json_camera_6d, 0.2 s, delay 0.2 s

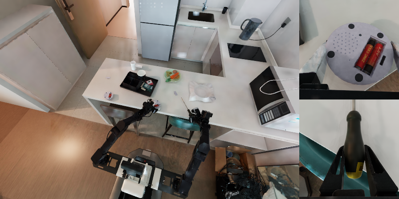R 377 142 1072, -21 -26 94, 95 -28 14, 28. L 57 47 1124, 62 -38 69, 72 63 -29, 89. Camera 1023, 0 -53 -85
{"right": {"position": [0.377, 0.142, 1.072], "rotation": [-0.231, -0.923, -0.308, 0.949, -0.284, 0.138], "gripper": 0.028}, "left": {"position": [0.057, 0.047, 1.124], "rotation": [0.323, -0.672, -0.667, 0.718, 0.633, -0.290], "gripper": 0.089}}

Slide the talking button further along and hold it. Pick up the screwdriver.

{"right": {"position": [0.365, 0.135, 1.051], "rotation": [-0.472, -0.825, -0.310, 0.865, -0.501, 0.017], "gripper": 0.000}, "left": {"position": [0.049, 0.037, 1.114], "rotation": [0.494, -0.486, -0.721, 0.519, 0.830, -0.204], "gripper": 0.047}}
